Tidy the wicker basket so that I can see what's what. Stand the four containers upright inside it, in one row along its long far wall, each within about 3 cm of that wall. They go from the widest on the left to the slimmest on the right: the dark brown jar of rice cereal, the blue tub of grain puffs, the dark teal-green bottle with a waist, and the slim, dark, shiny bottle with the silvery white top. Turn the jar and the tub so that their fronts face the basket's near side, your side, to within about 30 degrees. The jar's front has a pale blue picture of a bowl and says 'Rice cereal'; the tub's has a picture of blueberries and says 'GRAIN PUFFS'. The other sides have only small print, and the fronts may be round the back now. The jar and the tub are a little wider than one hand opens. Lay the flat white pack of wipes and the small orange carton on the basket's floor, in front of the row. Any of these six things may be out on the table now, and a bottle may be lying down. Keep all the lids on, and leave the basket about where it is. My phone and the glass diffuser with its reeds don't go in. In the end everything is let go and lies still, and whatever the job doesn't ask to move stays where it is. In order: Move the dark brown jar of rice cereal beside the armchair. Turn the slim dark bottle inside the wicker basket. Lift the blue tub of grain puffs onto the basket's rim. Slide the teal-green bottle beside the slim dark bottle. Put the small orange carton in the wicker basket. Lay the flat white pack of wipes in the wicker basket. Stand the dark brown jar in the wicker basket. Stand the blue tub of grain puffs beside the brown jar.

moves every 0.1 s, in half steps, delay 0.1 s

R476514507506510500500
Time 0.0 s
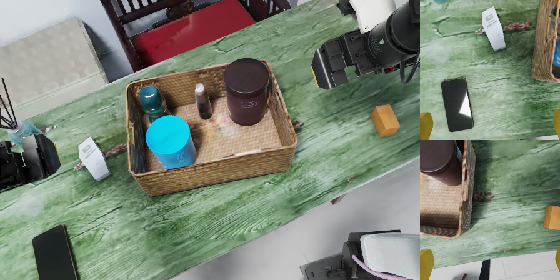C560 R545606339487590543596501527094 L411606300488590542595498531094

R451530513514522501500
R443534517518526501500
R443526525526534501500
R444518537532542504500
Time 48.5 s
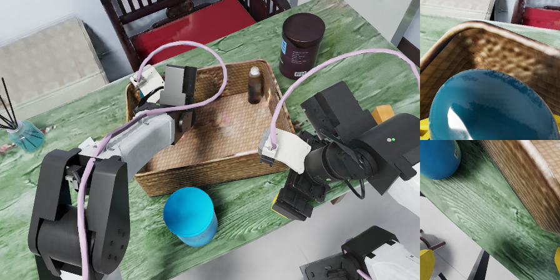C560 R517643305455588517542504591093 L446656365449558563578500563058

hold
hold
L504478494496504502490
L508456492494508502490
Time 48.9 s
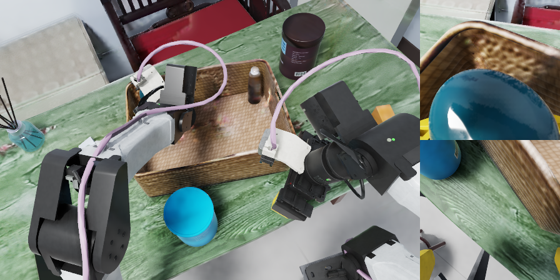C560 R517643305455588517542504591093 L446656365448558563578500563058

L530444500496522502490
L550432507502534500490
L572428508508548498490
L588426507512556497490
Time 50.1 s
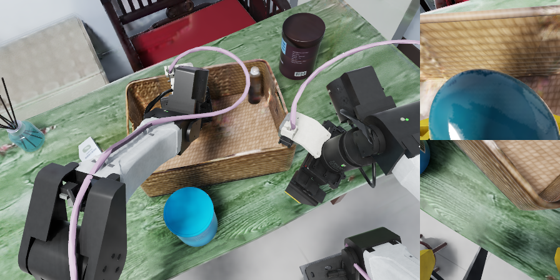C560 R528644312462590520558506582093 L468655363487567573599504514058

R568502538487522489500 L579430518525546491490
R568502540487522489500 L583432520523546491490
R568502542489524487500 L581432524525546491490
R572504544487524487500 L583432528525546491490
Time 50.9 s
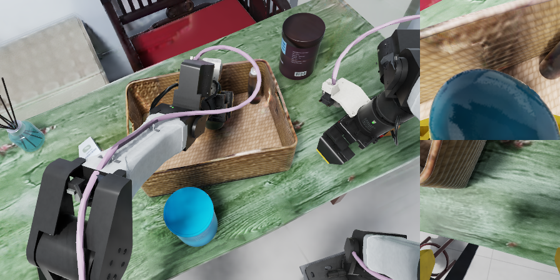C560 R550647328476596516580510559093 L484654366516568572597500478058

R575506550487532485500 L572434536523546491490
R578508548487532485500 L564438535523540491490
R580508548485534485500 L558442533523536491490
R580508546485534485500 L552446533523532491490
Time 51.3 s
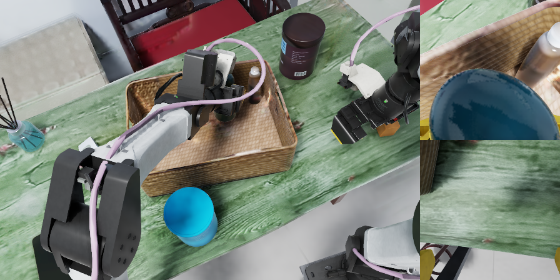C560 R561648336484598513588509546093 L491653370530566569592499461058

R580508544485534485500 L540460530520526493490
R578508540483534487500 L533470528520520493490
R574508536483534487500 L525476525521514491490
R555508521485526489500 L521470525523510491490
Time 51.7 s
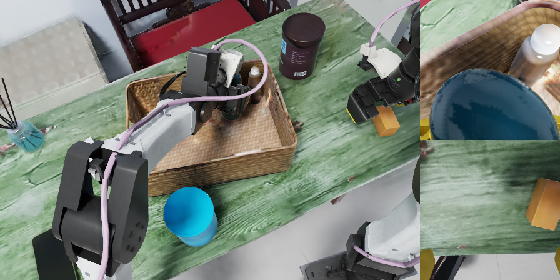C560 R572649346491599510595505531093 L495655372536565566588499453058

R544508510484522491500 L517476521519510491490
R540506506486520493500 L513482515516508493490
R540506508486520493500 L513486511514508495490
R538508506486518493500 L512490509512508495490
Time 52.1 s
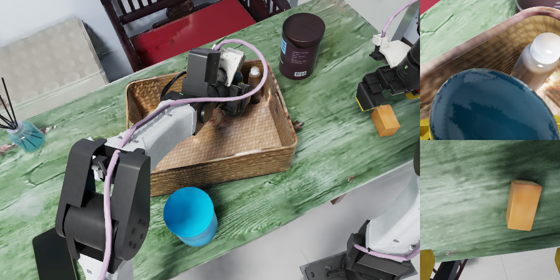C560 R579650350496600508598503521093 L496655373538563568588499452058

R530508504486514495500 L512492507512508495490
R526506499488512495500 L510494505510506495490
R524506497488512495500 L510496505510506497490
R524506497488512495500 L510498503508506496490
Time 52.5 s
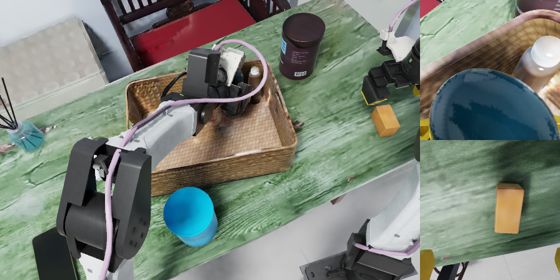C560 R583650353498600506599501515093 L496655374538562569588499452058

R524506499488510495500 L508502502508506496490
R522508497488510497500 L508502500506506496490
R516508493490508497500 L508502500506506496490
R513506491490506497500 L508502500506506496490
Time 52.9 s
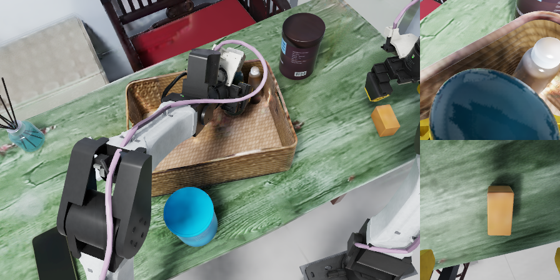C560 R585650355499600505599500511093 L496655374539561569588499452058

R509506488490504497500 L508502500506506496490
R509506488490504497500 L508502500506506498490
R509506490492504498500 L508502500506506498490
R509506490492504500500 L506502498504506498490
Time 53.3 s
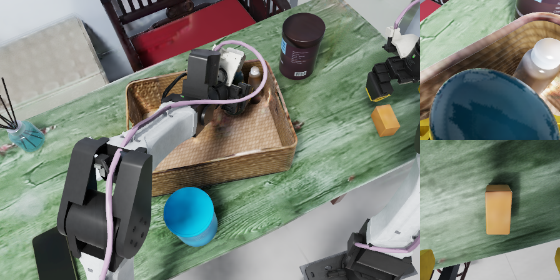C560 R585650355500600504599500510093 L497655375539560570588499452058

R506506492494502500500 L506502498
R504502494 L504502498
R502500496 L504502498
L504502498
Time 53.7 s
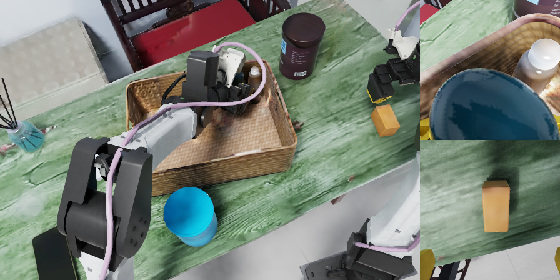C560 R586651354500600501600500509093 L497656375541559570587500450058

hold
hold
hold
R500502502500500500460 L502502498498500500521
R500500502500500500460 L502502498500500500521
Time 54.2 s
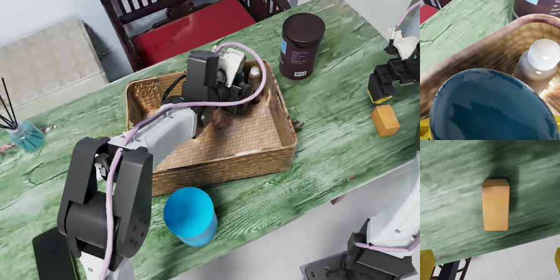C560 R586651353500600501600500509084 L497656375541558570586500450061

R500500502500500500476 L500500498500500500515
L498496500
L498490502
L500490502
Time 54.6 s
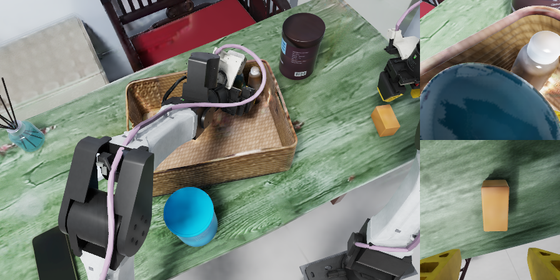C560 R586651354500600501600500509051 L497657374541559569586499449078

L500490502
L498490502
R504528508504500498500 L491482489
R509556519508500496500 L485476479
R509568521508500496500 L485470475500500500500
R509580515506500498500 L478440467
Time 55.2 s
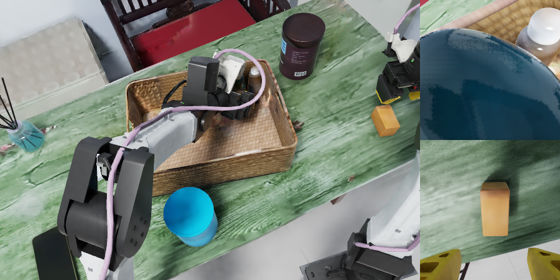C560 R586655354500600501600500509051 L496660372541562567586499449078

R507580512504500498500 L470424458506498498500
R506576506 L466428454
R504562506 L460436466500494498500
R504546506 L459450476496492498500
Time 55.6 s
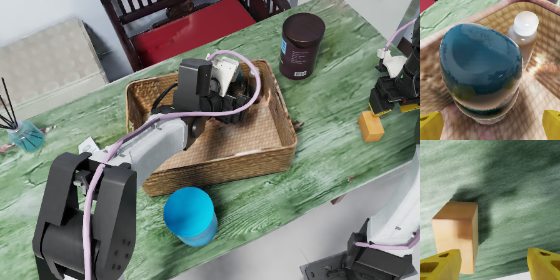C560 R587667354500600500600500509051 L493652366541561568586499450078

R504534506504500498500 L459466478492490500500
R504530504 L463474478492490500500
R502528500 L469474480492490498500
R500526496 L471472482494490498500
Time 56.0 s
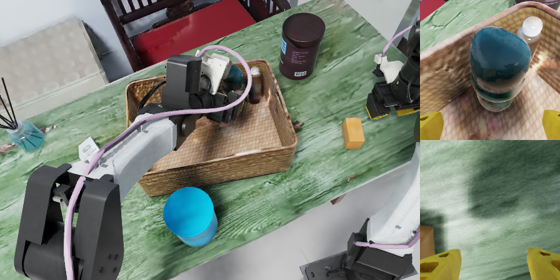C560 R587671355501600502600499509051 L489648363538562568588498452078

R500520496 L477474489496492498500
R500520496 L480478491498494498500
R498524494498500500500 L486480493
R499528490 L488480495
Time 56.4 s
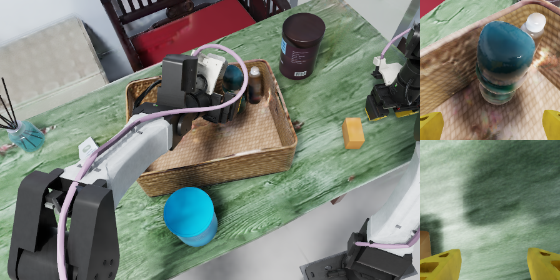C560 R587673355501600502600499509051 L487648362537564567589497454078

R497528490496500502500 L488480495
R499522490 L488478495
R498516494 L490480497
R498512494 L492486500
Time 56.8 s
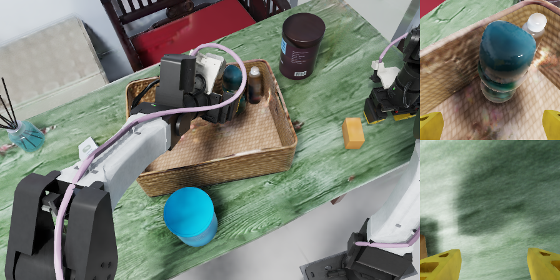C560 R587675354500600501600500509051 L486646362537564568589496455078

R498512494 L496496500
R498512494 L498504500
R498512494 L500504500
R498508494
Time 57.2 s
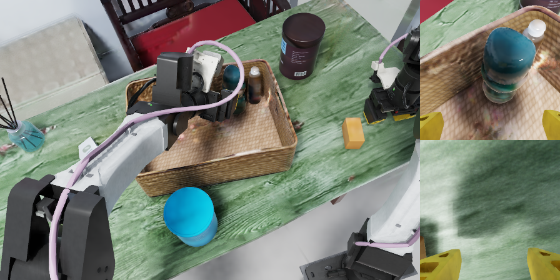C560 R587676354500600501600500509051 L485645362537563568589496455078

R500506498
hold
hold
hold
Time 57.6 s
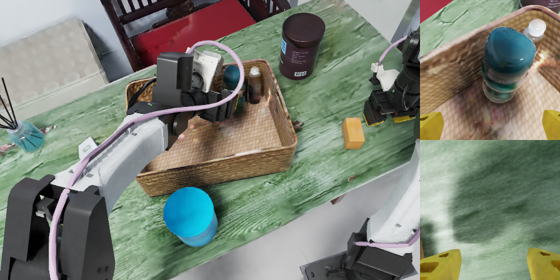C560 R587677353500600500600500508051 L485645361537563568589496455078

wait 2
R495472490496502502507
R489442481492504504507
R483430487496508504500
R478422497504514500500
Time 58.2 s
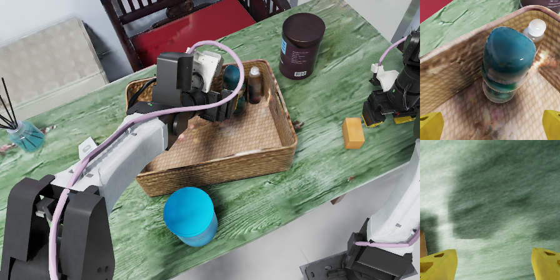C560 R586676352499600498600501508057 L485645361537563568589496455078

R452434493508520500500
R429446486510526501500
R407462481508524498500
R405474479508522498500
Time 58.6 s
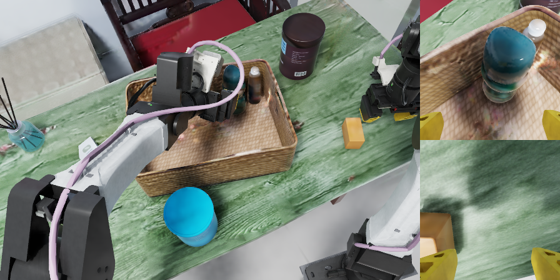C560 R580669350500600498600500499057 L485645361537563568589496455078

R436478491508518498500
R458488502510514497500
R468498508512508497500
R475512509510504497500
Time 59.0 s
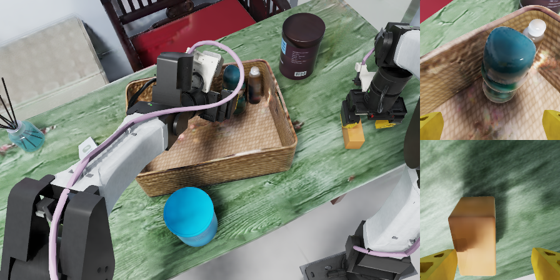C560 R570669346500600498600500492057 L485645361537563568589496455078

R481514511510500497500
R493510516512500497500
R497510516510500497500
R495506514508498498500
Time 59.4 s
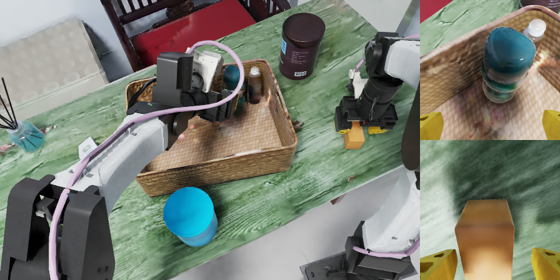C560 R568673346500600499600500491057 L485645361537563568589496455078

R495506510506498498500
R494508506
R494512500500498500500
R494512500
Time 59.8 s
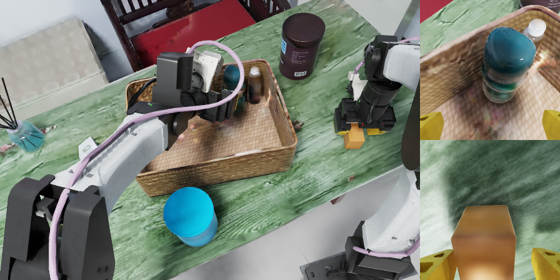C560 R568675346500600500600500491057 L485645361537563568589496455078

R494510502
R494506502
R494500504
R494498506
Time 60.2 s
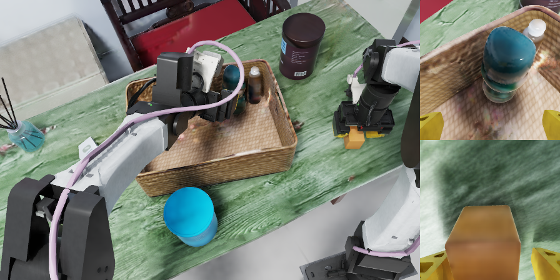C560 R568677345500600499600500491057 L485645361537563568589496455078

R494498504
R494498504
R494498504
R496498502
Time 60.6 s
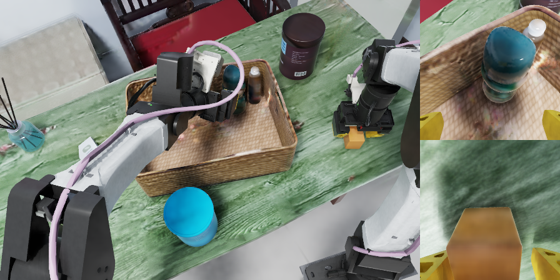C560 R567677346500600500600500491057 L485645361537563568589496456078

hold
hold
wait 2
R500498502500500500464
R500498502500500500464
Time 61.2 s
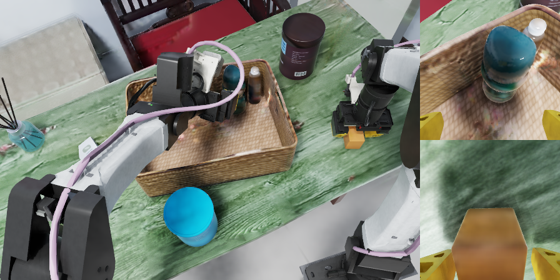C560 R567677346500600500600500492049 L485645361537563568589496456078

R500498502500500500481
R502498502500500500493
R502498502500500500494
R500498502500500500494
R500498500500500500504 L470496492490488499500
R502498500500500500490 L443492483478478499500
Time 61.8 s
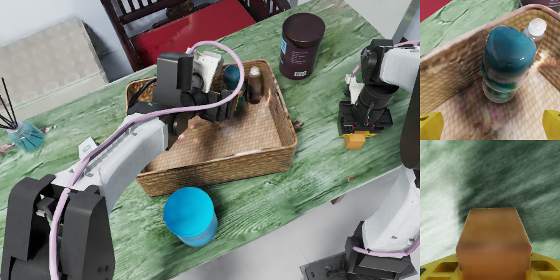C560 R567677346500600500600500492029 L485645361537563568589496456078

R497470490494496500490 L417488474468468500500
R491442477490492501504 L401476471466464500500
R491438477490492501500 L422472470472470499500
R481424481494480502500 L426470462472472499500
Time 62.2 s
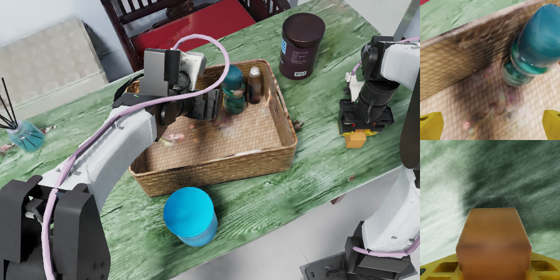C560 R566674345500600498600500493028 L475646360527573563595491469078

R469418486496468502500 L426472456470472498500
R466422490498466502500 L430472458472472499500
R462422492500462502500 L420472454470470498500
R458424490500458502500 L415472449468468498500
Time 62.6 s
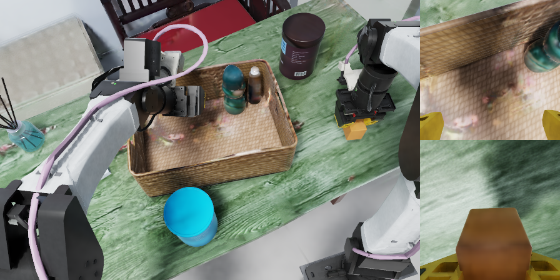C560 R562663345500600497600501506028 L464644357520581556598488483078

R464436490500464502500 L428476452472472499500
R458434490500460502500 L424480452468472500500
R457430488498458502500 L423488448464470500500
R463442488500466502500 L436490455468476500500
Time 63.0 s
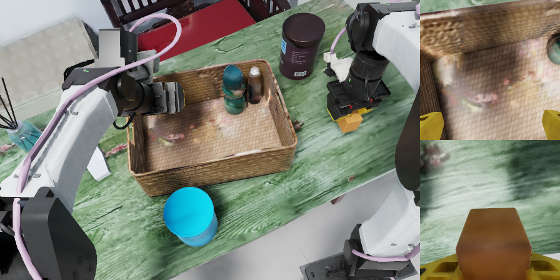C560 R556654346500600497597501524028 L453640354513586549599487498078

R457438488500462502500 L429506450462472498500
R451436483498458502500 L425516444454470498500
R461446488498466502500 L440516453462476498500
R454446490498464502500 L437512451460474498500
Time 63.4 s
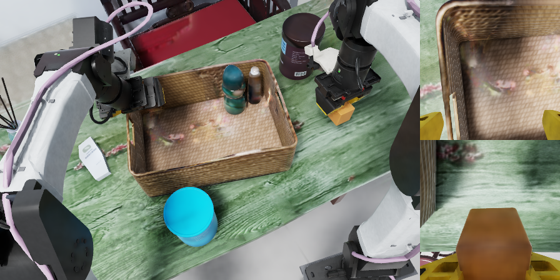C560 R548646346500600498590501543028 L442639352507592539598487513078

R449450485496460502500 L435510444456474498500
R457460488496468502500 L448506453464478498500
R447466489496464502500 L439512451462476498500
R443474489492462502500 L439516445456474498500
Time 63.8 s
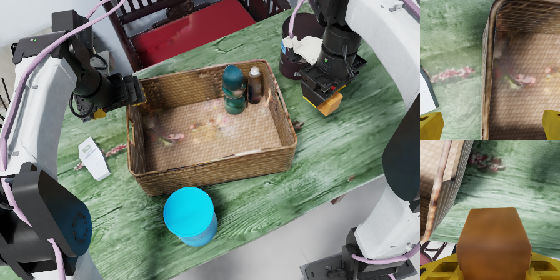C560 R540637347500600500581500558028 L433639350504596527596489526078

R450480493494468502500 L450510455464478498500
R440482495496466502500 L440518455464474498500
R436484495496464502500 L437522451464472498500
R442488497496468500500 L446514459470476498500
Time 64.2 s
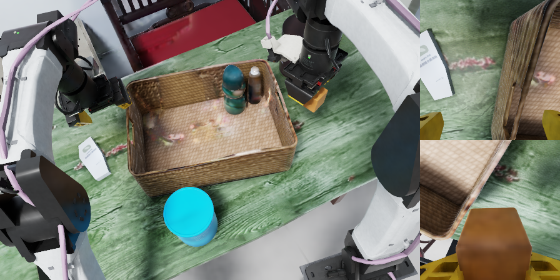C560 R531634347500600500570501571028 L424640349502599516593492537078

R436496499496466502500 L438526459472474499500
R436504497496466500500 L436534457474472499500
R436506499496468500500 L438532463478472499500
R436514497498466502500 L436542457480470499500
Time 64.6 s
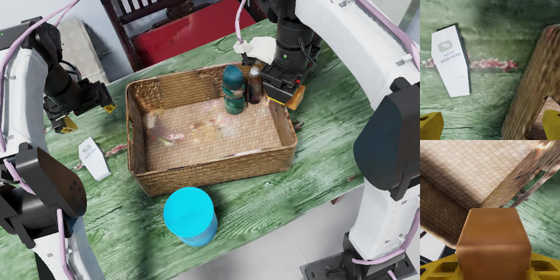C560 R520633347500600500557501582028 L413644347501600508587495549078

R440520499500466502500 L441548449482470499500
R442526501500464502500 L445554443482470499500
R442542503502458502500 L462532456488478499500
R442556505502452502500 L479500473496486502500
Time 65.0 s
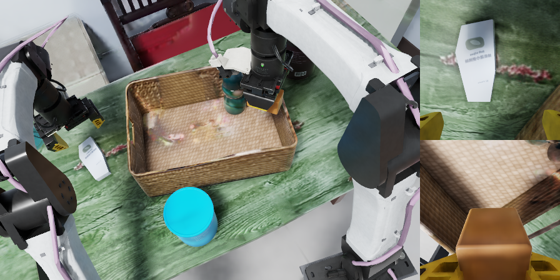C560 R511635346500600499542501591028 L404654342502600500580499561078

R460572504504446502500 L495484484498494502500
R474584505504444502500 L503484480
R494592508506442502500 L505484476494496500500
R501586514512440507500 L505484476494496500500
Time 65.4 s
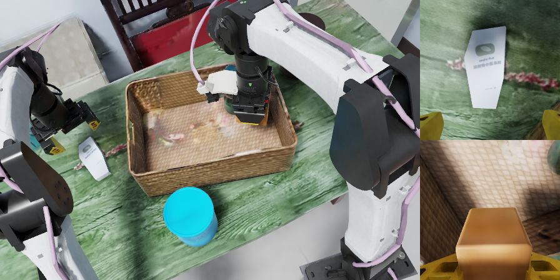C560 R506647344501600497518503598028 L402655342501600501578499563078

R499554516514454509500 L505484478
R505544518516460509500 L505484482
R509538521518466509500 L503486486
R517546515516470507500 L503494490
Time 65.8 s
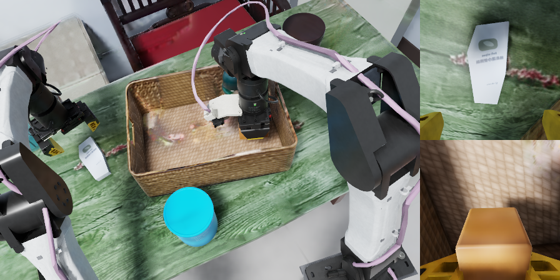C560 R506660343501600498495502600028 L402654341500600500577500564078

R517544511512480505500 L502500494
R511534513510488505500
R505524514510494505500
R507520512508496504500
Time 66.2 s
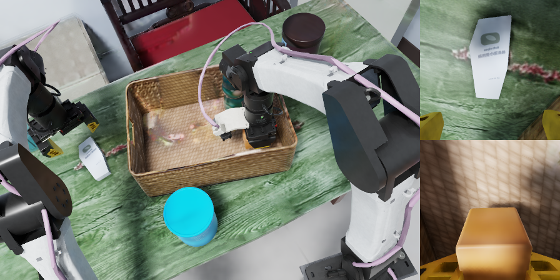C560 R509668343500600499486501599028 L402653340501600499577500564078

R510516509
R510514505502500502500
R510514501
R510516499498500500500
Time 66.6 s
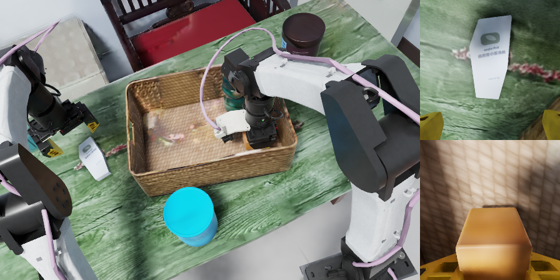C560 R509671343499600501485499599028 L402653340501600499577500564078

R512520495
R512520495
R512520495
R510514495
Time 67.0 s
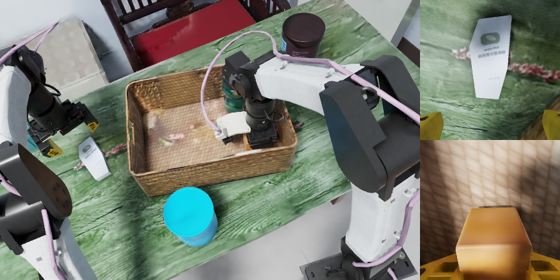C560 R509673343499600501485499599029 L402653340501600499577500564078

R508510500
R508510498
R510510499
R510510497
